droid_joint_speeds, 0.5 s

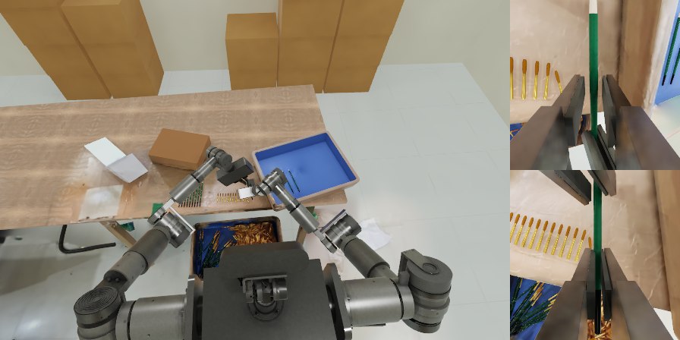R joints 147 -103 -125 -62 13 86 30, 573 16 92, 48 17 -86, 20 -98 -8, 3. L joints -142 -102 140 -52 -45 75 -56, 627 31 98, 8 -41 -91, 17 -89 42, 12. Camera -116 14 1256, 57 -2 -82, -8 -100 -3

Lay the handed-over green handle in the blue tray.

[0.01, 0.10, 0.04, -0.15, 0.06, 0.12, -0.05, 1.00, -0.02, 0.12, 0.14, -0.22, -0.07, 0.09, -0.17, 0.78]
